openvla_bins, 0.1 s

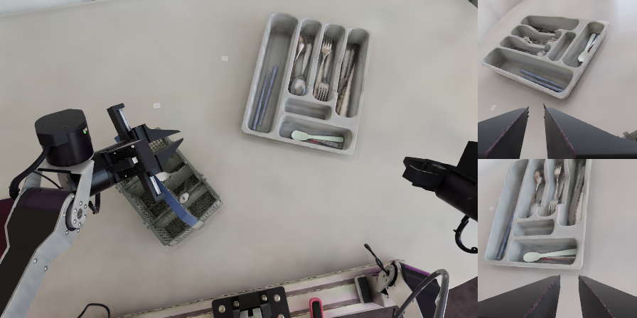R 318 6 563, -23 -39 89, 93 18 32, 15. L -114 -39 552, 63 -40 66, 34 91 22, 16. Camera 762, 0 -26 -96

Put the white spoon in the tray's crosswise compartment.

128 128 128 128 128 128 48 120 134 123 140 122 132 50
